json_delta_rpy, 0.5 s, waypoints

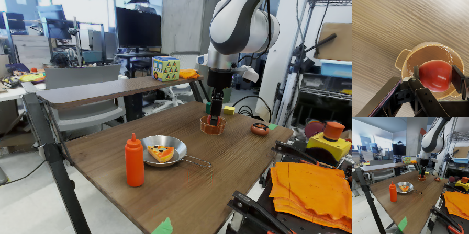R 566 -122 41, 0 0 -100, -51 86 0, 47. Camera 262 423 293, 61 -70 -38, -74 -67 6

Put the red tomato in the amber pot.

{"arm": {"position": {"x": 9.8, "y": -1.9, "z": -8.0}, "rotation": {"roll": 0.1, "pitch": 0.2, "yaw": 0.4}, "grip": 0.69}}
